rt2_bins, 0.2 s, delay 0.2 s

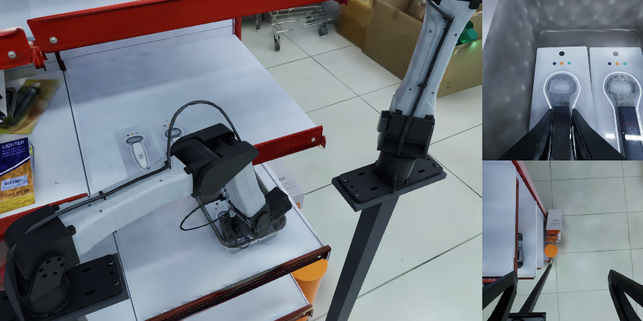R 277 -481 647, 46 0 -89, 0 -100 0, 98. L 250 -75 26, 69 8 -72, 6 -100 -5, 22. Camera -377 169 915, 66 -29 -70, -40 -92 0

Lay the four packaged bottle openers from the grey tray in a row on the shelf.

0 128 128 128 128 128 128 0 126 125 133 127 128 128 232
